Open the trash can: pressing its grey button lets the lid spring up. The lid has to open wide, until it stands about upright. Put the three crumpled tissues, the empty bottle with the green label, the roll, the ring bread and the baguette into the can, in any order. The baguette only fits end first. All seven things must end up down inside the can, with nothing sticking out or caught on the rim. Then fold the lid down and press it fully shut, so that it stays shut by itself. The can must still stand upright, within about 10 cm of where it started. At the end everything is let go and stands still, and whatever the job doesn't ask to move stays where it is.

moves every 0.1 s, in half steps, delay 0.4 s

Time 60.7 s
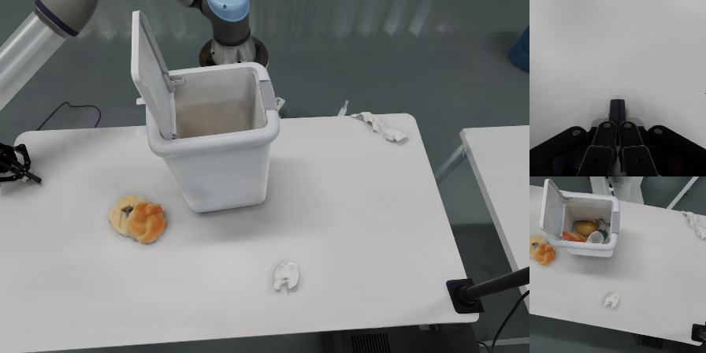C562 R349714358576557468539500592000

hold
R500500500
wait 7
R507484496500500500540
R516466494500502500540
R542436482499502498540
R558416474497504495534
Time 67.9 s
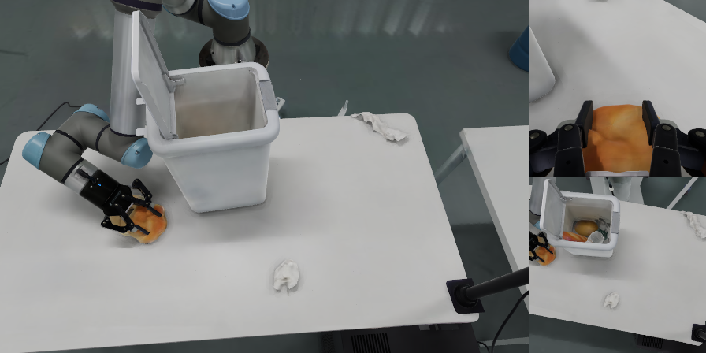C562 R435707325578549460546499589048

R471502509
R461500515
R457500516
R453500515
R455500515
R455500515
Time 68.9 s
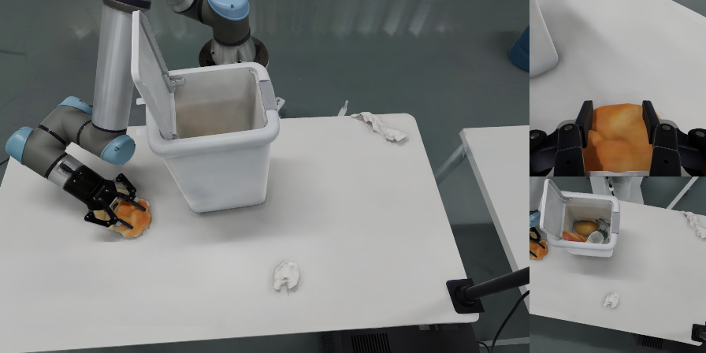C562 R423708329578548460546499589048

R475502508
R488502505
R495502503
hold
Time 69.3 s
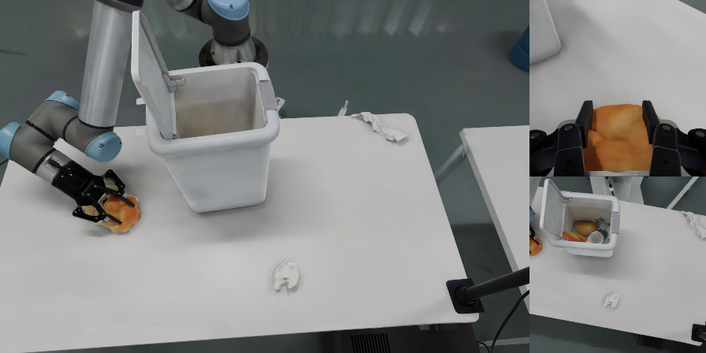C562 R416707332578548460546499589048

hold
R489502503
R477502509
R459500514
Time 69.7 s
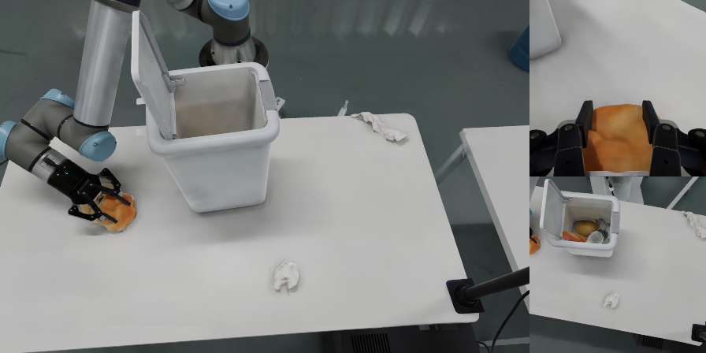C562 R414708333578548460546499589048

R450500518
R444502518
R443502520
R443502520
R443500520
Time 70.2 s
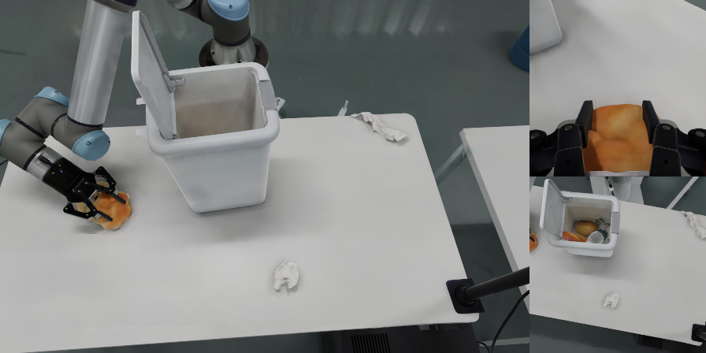C562 R409707334578548460546499589048

R443502520
R443502520
R443502520
R443500520
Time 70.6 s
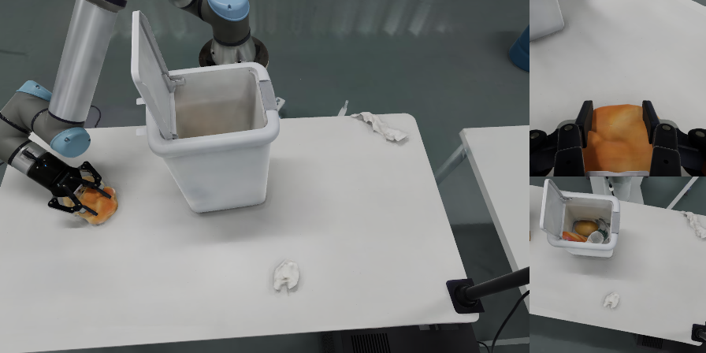C562 R399708338578548460546499589048

R446500519
R449502520
R461502515
R472502511
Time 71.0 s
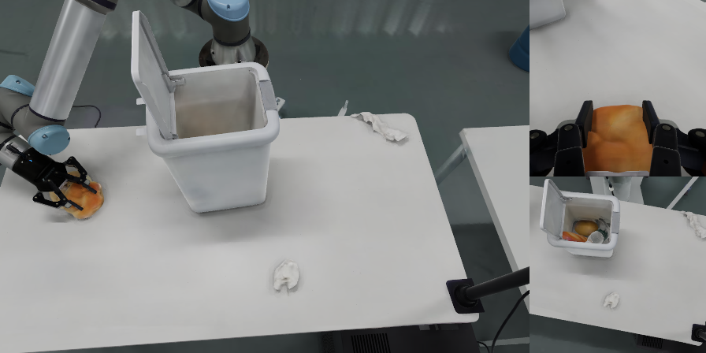C562 R389708341578548460546499589048

R486500505
R493500502
hold
hold
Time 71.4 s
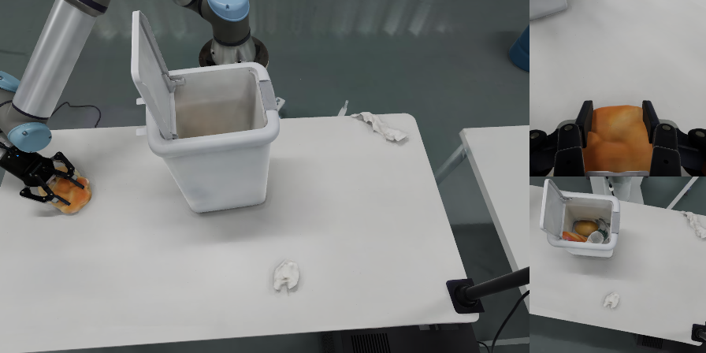C562 R381708345578548460546499589048

R500484500
R502466499
R489446501501502504508
R474438504503504511508
R441462514510506523508
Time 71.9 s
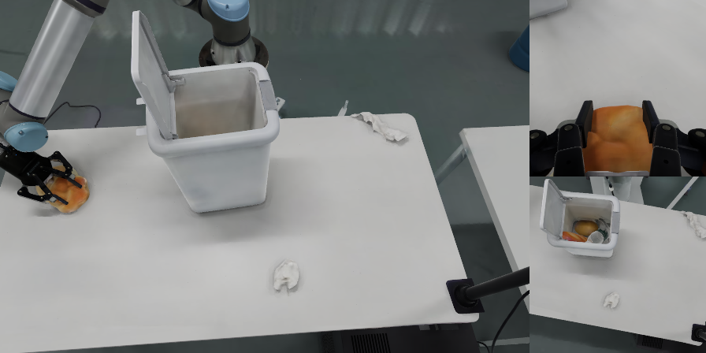C562 R380707345578548460546499589048

R416486520516506533500
R401504524520508536500
R403502523520508536500
R425500518516506527500
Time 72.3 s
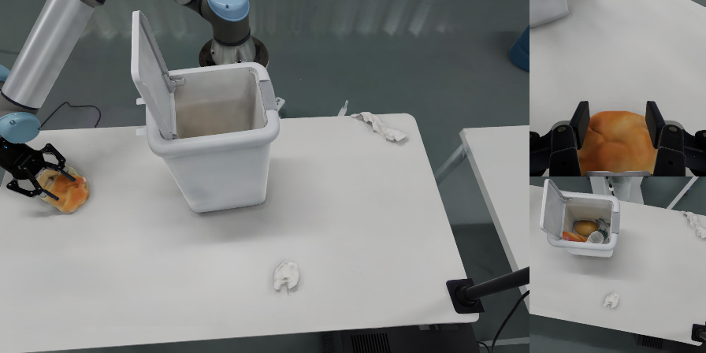C562 R377700346575553460548499588055

R446498511511504519500
R474496504504502509500
R489498501
hold
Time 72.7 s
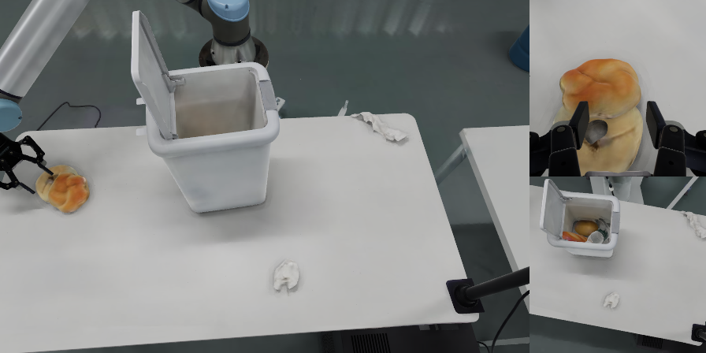C562 R361701350560572464552499586056

hold
hold
hold
hold
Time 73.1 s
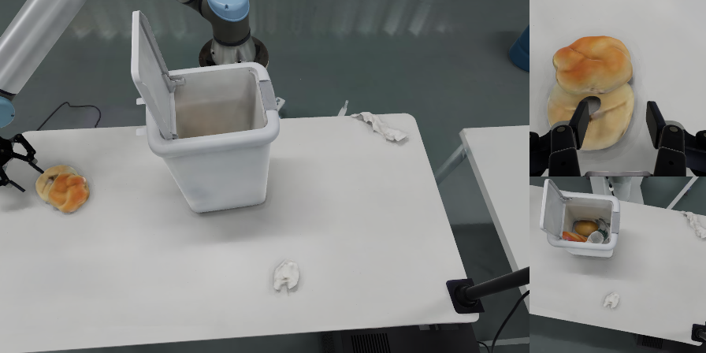C562 R356701351555577466553500585056

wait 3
R499506502500512500500
R499510504500522500500
R498516508500538500500
R496518507500544500500
R497522510501548498500
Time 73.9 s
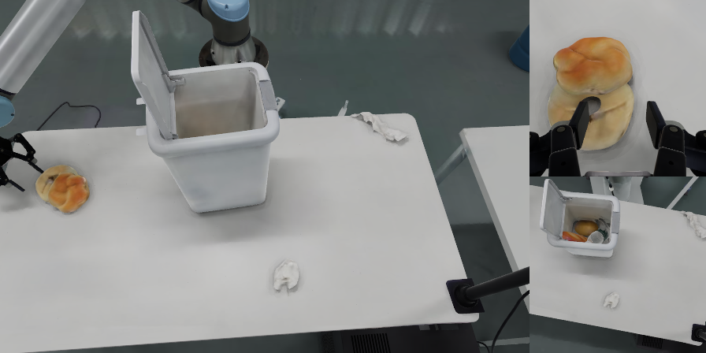C562 R356700351554576466553500585056

R498520508501548498500
R498520508500544500500
R498520508502542501500
R499520504502528501500
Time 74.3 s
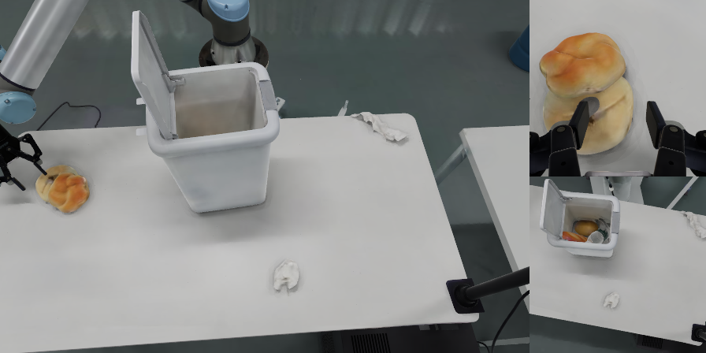C562 R355703352545577454571500570056

R502518501500520500500
R501520496500508500500
R503526497
R503526495
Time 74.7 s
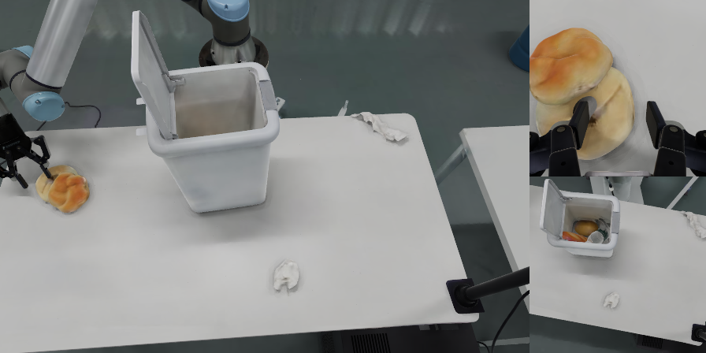C562 R354707354531577444588500548056

R504522493
R503516495
R502512499
R502506501500500500460
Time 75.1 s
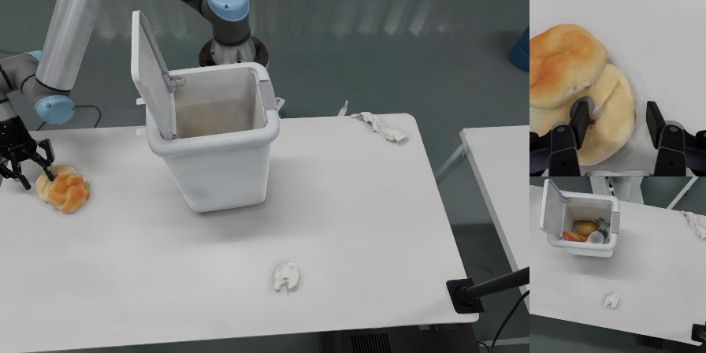C562 R354710353528577442590500543056

R502504499500500500460
R501504498500500500460
R501502498500500500460
R502502501500500500460
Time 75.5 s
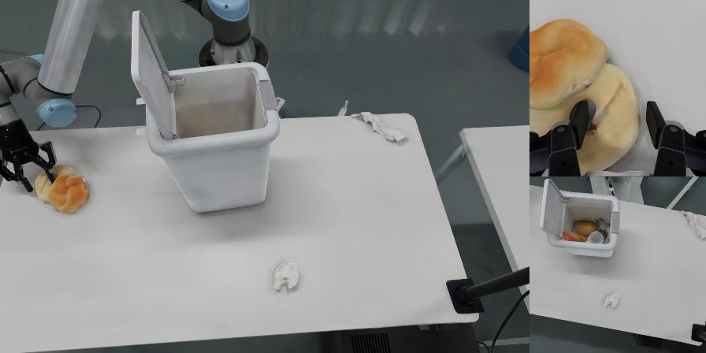C562 R355712353528577442590500543055

R502502501500500500460
R502504501502500499460
R502502501502500499460
R500502500
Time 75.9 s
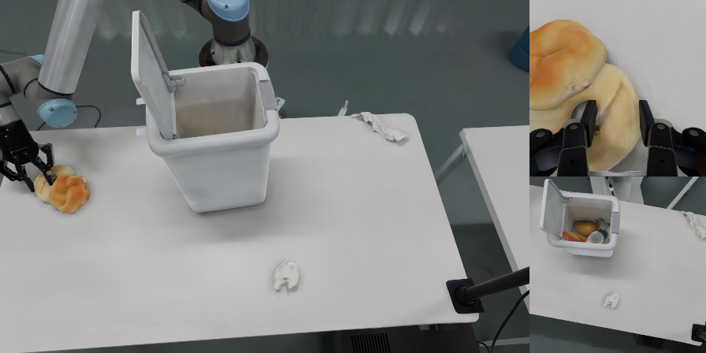C562 R355712353527576441590500543041

R501502498
R501502498
R484502506
R467500514
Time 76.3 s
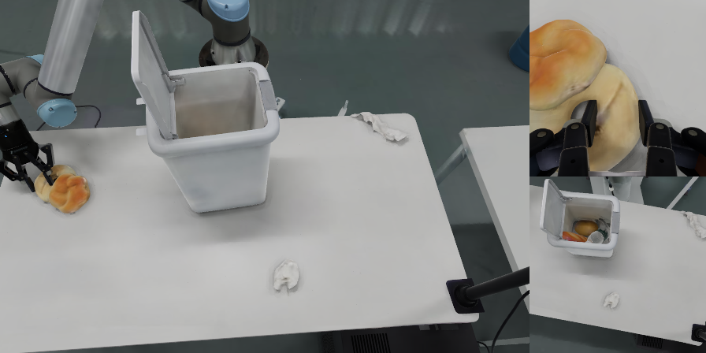C562 R355712353528577442591500543040

R448500524
R444498527
R448482524
R456466520
R475422510
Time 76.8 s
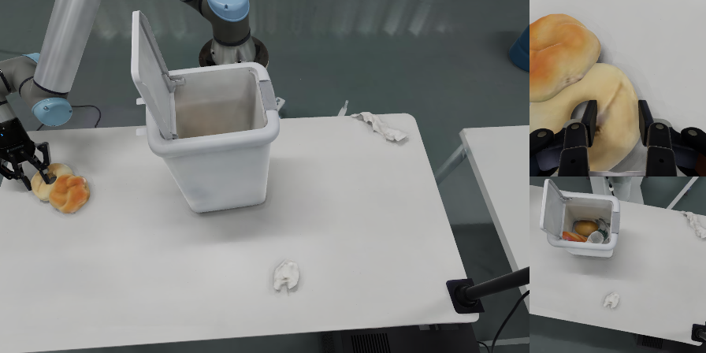C562 R351712354528577442590500543040

R487384503499498502490
R518356486503478503490
R538356475507460506490
R570372454513432512490
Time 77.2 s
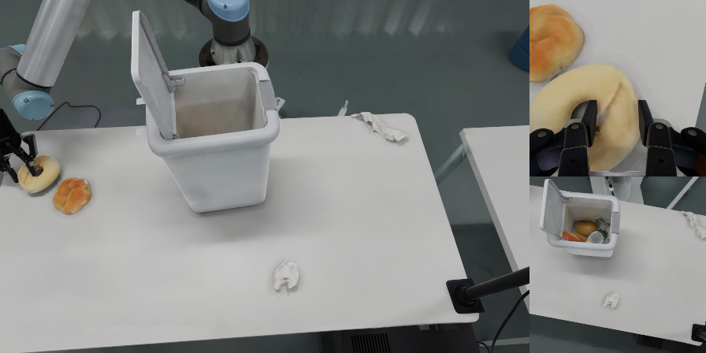C562 R342706359528577442590499543040

R587392444514418516490
R598408434515406520490
R598414434513408522490
R598422434510408523490
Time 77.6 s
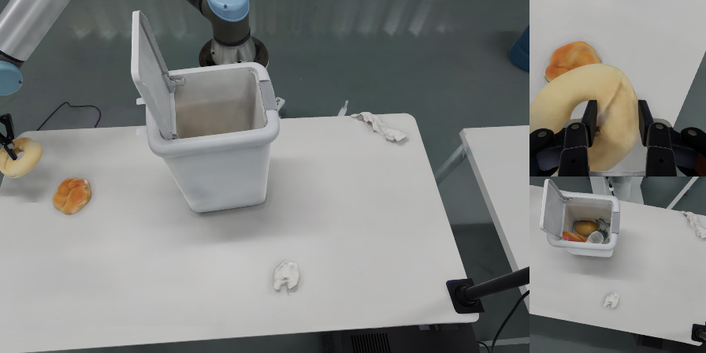C562 R346684356535579450582500557040

R598422434507406522490
R599420435502406523490
R604420434500408525490
R612420436496416524490
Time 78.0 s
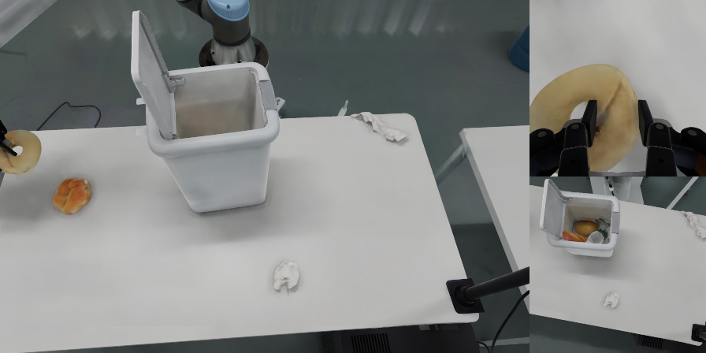C562 R363666345544588481539500592040

R617420437494422521490
R626424444494434517490
R631422449492442514490
R637428457493458511490
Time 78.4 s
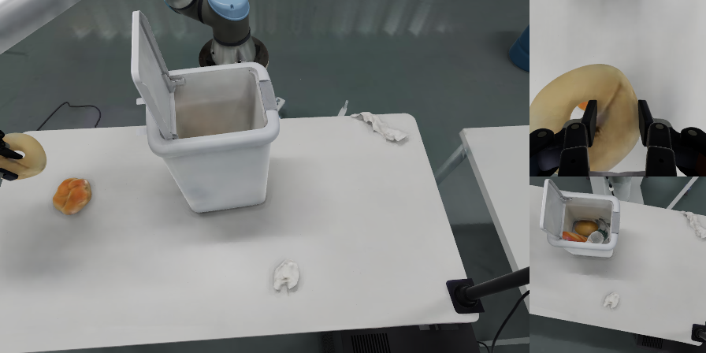C562 R382651333534594506481501598040

R640430462494466509490
R644438469494482507490
R647442474495490505490
R651446481498502501490
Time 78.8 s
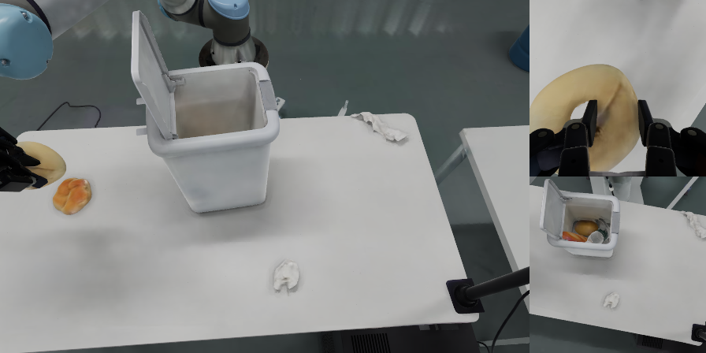C562 R405638323519597513443500582039

R653450484500508500490
R653450484500512500490
R653450484499510502490
R654448486499508502490
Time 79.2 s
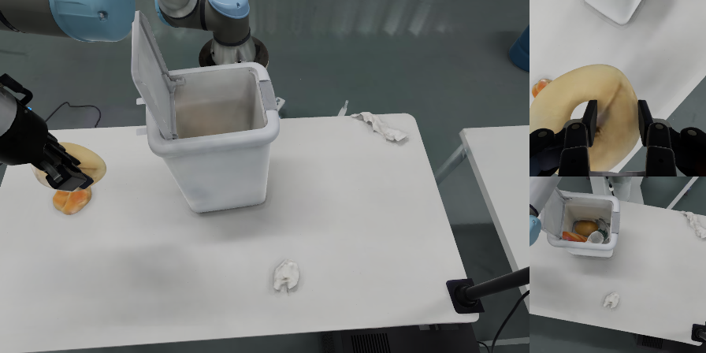C562 R434626317514598512434500575039

R653448490500508500490
R640454511498504501490
R626458533
R588464576494490507490
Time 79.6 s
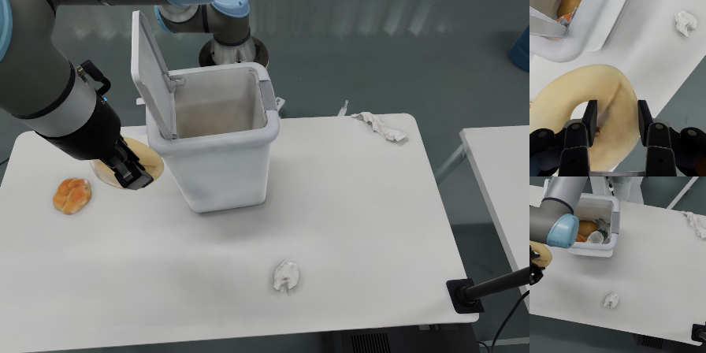C562 R459618315514598511439500579039

R558466604491482510490
R514476638489472512490
R495480647489468512490
R479498645489468510490
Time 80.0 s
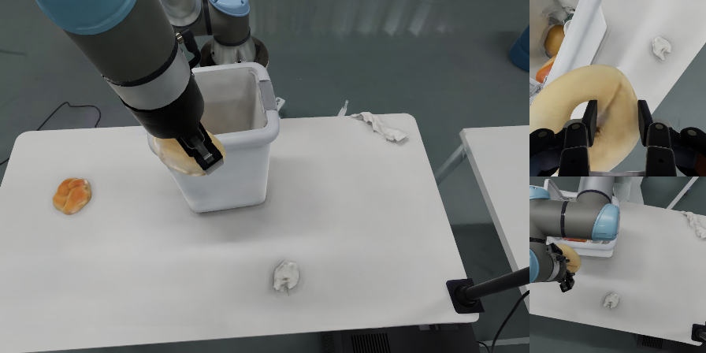C562 R483610318513599510440500580039

R480510635489470510490
R482548601492478506490
R488576571495484505490
R496614532497494503490
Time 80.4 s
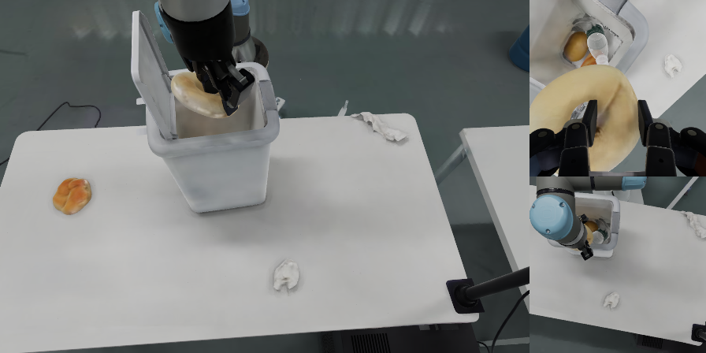C562 R486606342505600505428501569039

R498630514
R501642502
R500642500
R500642500
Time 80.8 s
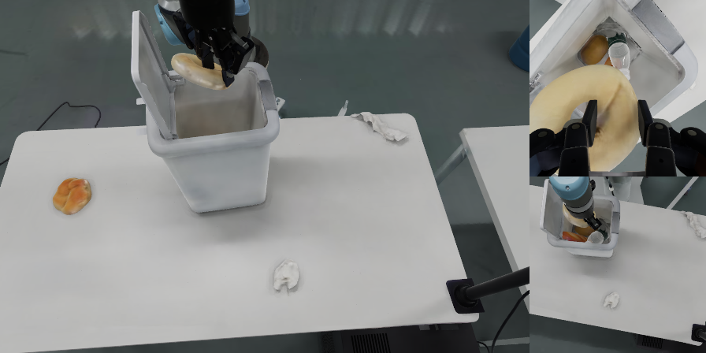C562 R483615359501600501419501559039

R500642500
R500634500
R500622500
R500590500
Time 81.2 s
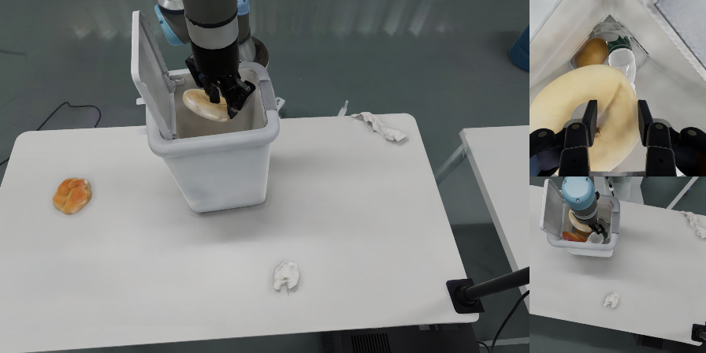C562 R483641360500600500419500559039

R500564500
R500540500
R500536500
R500532500
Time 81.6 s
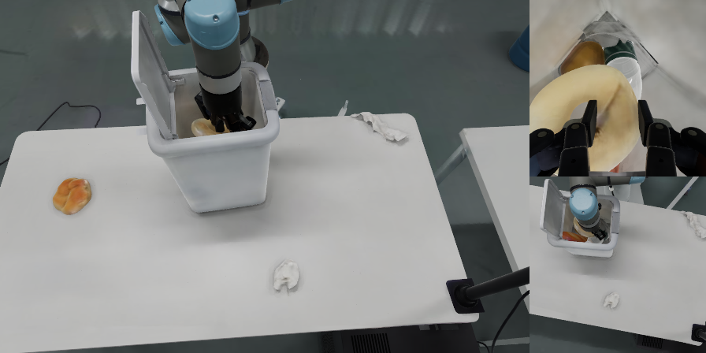C562 R483664360500600500419500559040

R500532500
R500520500500498500518
R502508501500498500518
R502500501500500500518
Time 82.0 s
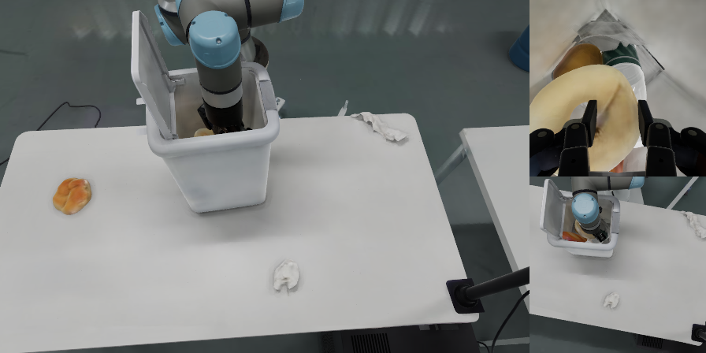C562 R483672361500600500419500559040

R500500500500500500514
hold
hold
hold
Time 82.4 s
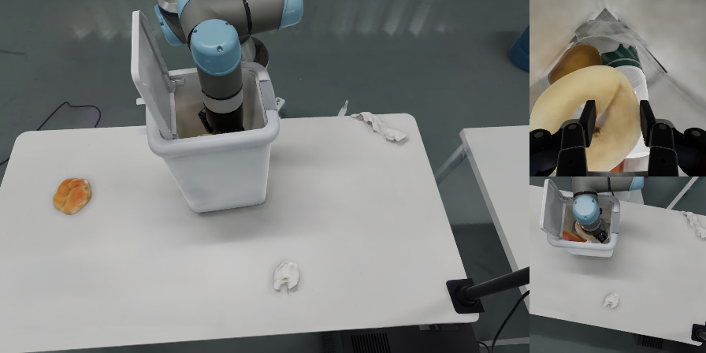C562 R483675361501600500419501558050

hold
hold
hold
R500480500
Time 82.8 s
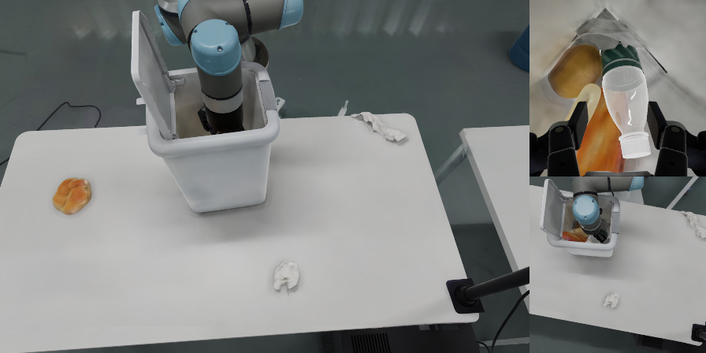C562 R483675361501600500418501558057

R500460500
R500418500
R500392500
R501366498
R501360498
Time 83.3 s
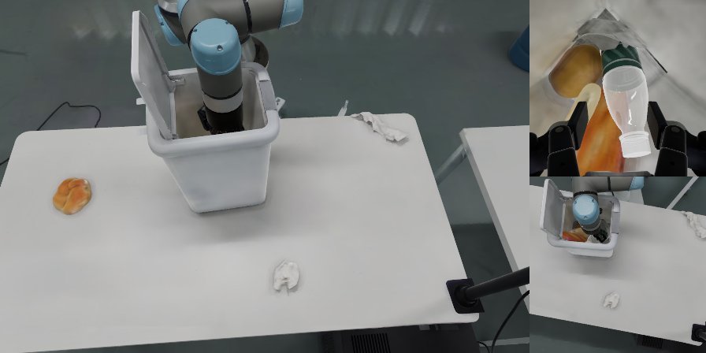C562 R483673361500600500418500558057

R501356498
R501356498
R502372478500500500530
R505384458500498500530
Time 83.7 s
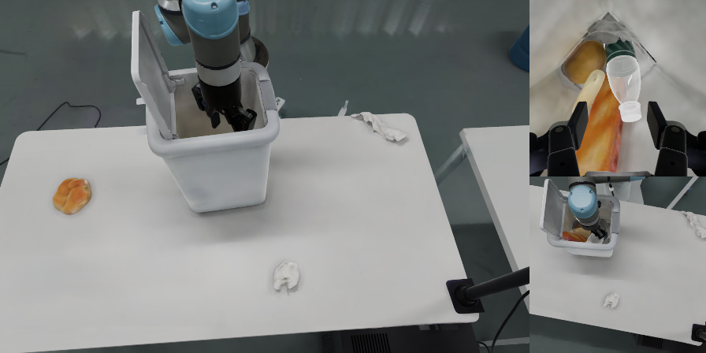C562 R483654361500600500418500558057

R508420413500494500530
R509444385500490500517
R508470356500486500500
R506476349500486500500
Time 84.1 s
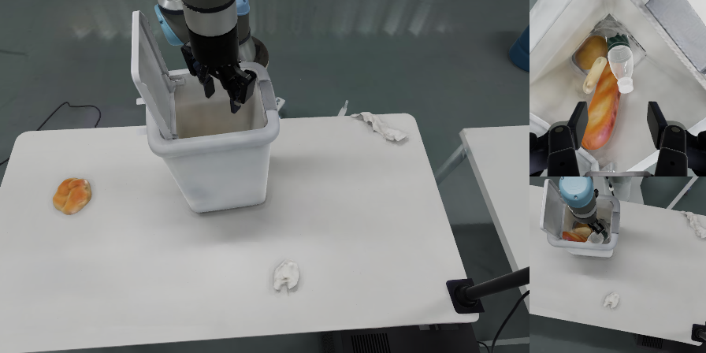C562 R483629358501600500418501558064

R484490364500484500500
R462498383502484501500
R423516429502480501500
R399524457500480500500
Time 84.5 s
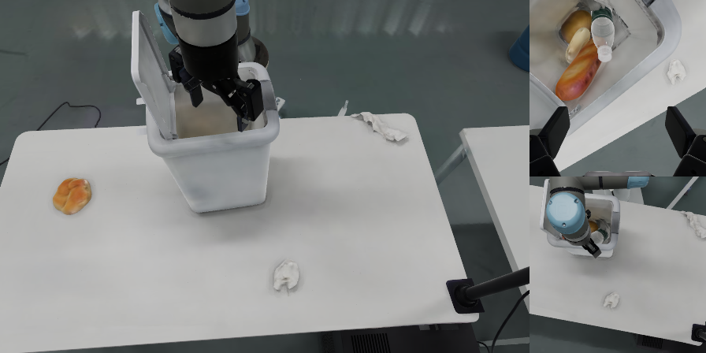C562 R485618337501600500415501552087

R369538503500478500500
R360542524500480500500
R355546543502480501500
R355542543500480500500
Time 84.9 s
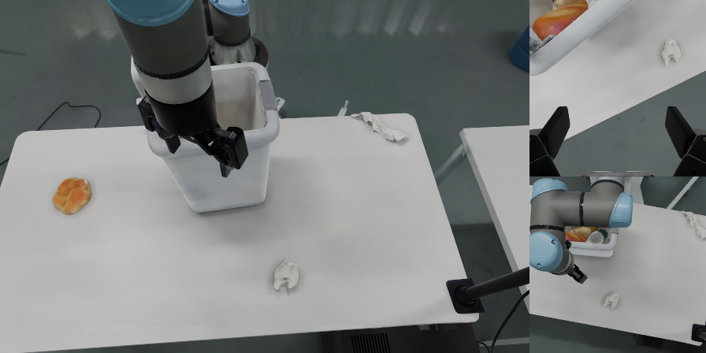C562 R476618318500600500409500542087

R355544543500480500500
R355544543500480500500
R357544543500480500500
R357544543500480500500
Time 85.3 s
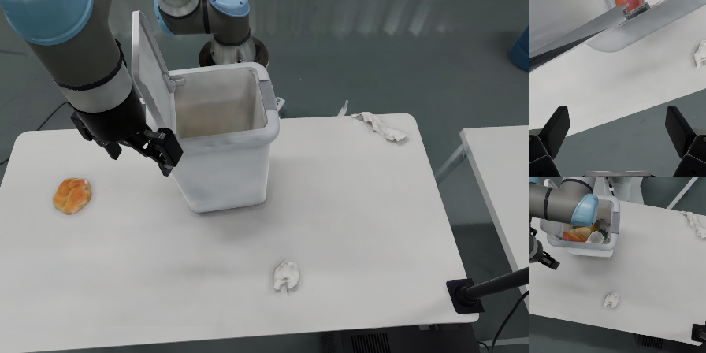C562 R451626322500600500405500530087

R356552545500480500500
R358558546500480500500
R366574546500480500500
R373582546500482500500
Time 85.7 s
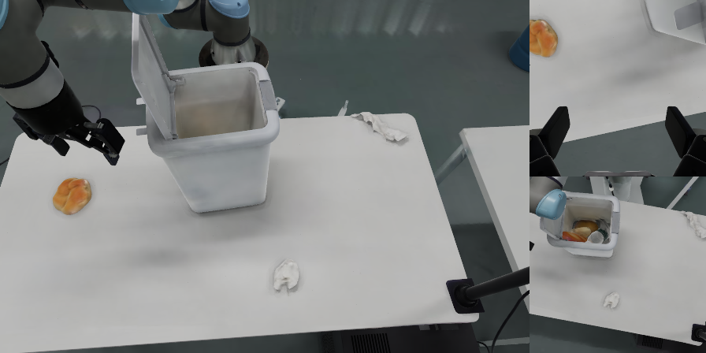C562 R424634330500600500402500518087

R393606545500484500500
R410620545500484500500
R440640542502488501500
R459648539502490499500
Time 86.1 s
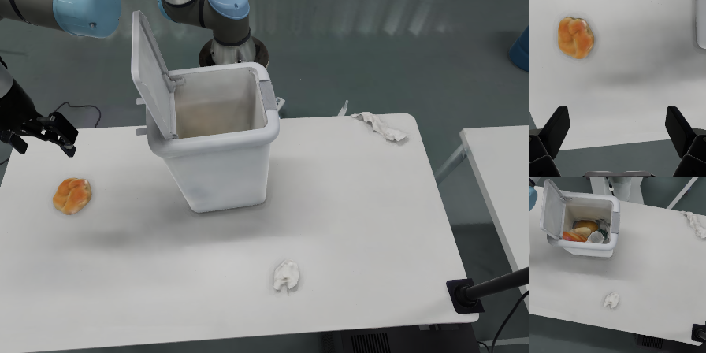C562 R399645338500600500400500505087

R471648534
R469642531500496500500
R466628526
R467620524
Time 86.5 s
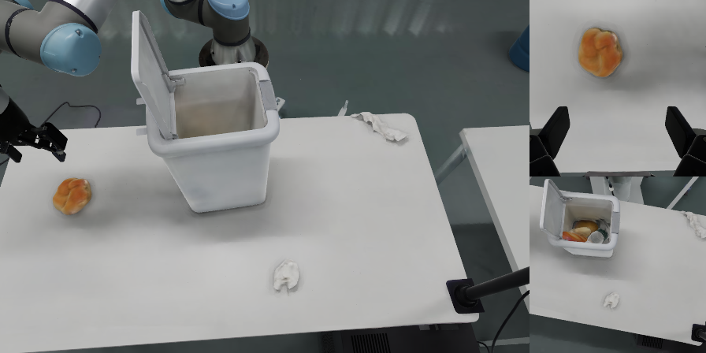C562 R383667346500600500400500496087

R473588518
R482564512
R492528506
R497514503
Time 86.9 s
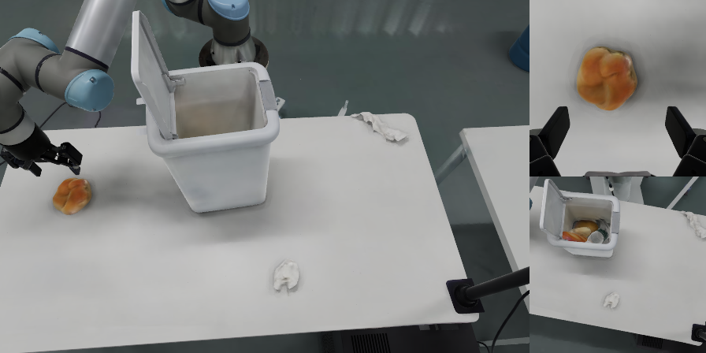C562 R378692352500600500400500494087

hold
hold
R499520502500498500500
R499538502
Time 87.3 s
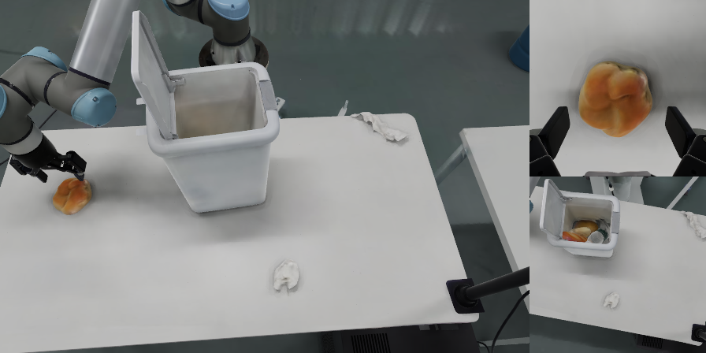C562 R375702354500600500400500494087

R499544502
R500536500
R500528500
R502528501
R502526501
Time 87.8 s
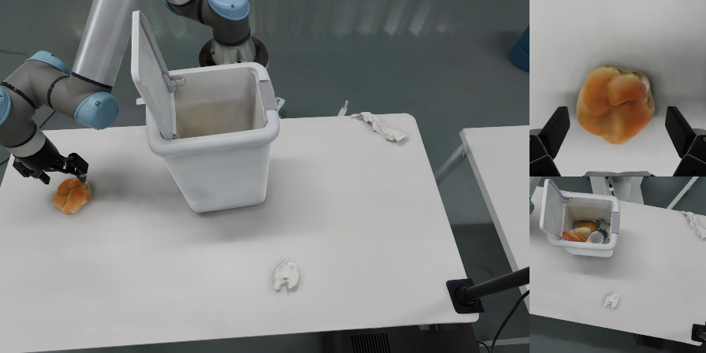C562 R375706354500600500400500493087

R502526501
R500526500
R500526500
R500526500
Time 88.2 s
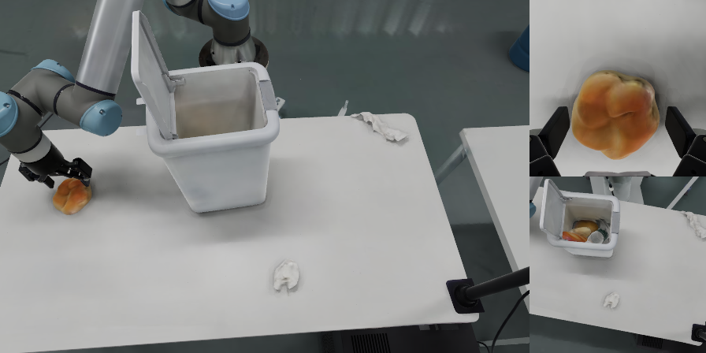C562 R375712354500600500400500493087

R502524501
R502516501
R502508501
R500502500501500498460
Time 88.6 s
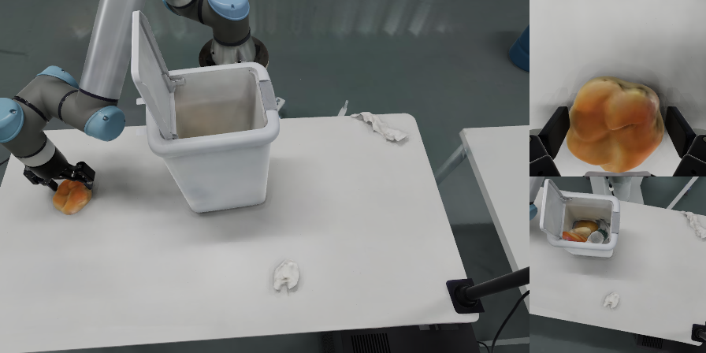C562 R375716354500600500400500493087

R500500500501500498460
R501500498500500500460
R500500500500500500460
R501500498500500500460
